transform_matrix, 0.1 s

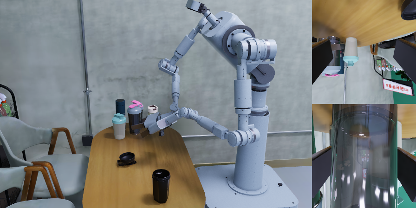R 500 -302 78, 90 -28 -34, 29 96 0, 77. L 434 9 165, 54 -58 -61, 73 69 0, 88. Camera 590 1770 985, -10 -93 -34, -99 11 0
right matrix: -0.327 0.293 0.898 0.500 0.098 0.956 -0.276 -0.302 -0.940 -0.002 -0.342 0.078; gripper: 0.077
left matrix: -0.420 0.728 0.542 0.434 0.444 0.686 -0.576 0.009 -0.791 -0.001 -0.611 0.165; gripper: 0.088

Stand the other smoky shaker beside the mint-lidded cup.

right matrix: -0.328 0.291 0.899 0.500 0.092 0.957 -0.276 -0.302 -0.940 -0.007 -0.341 0.072; gripper: 0.035
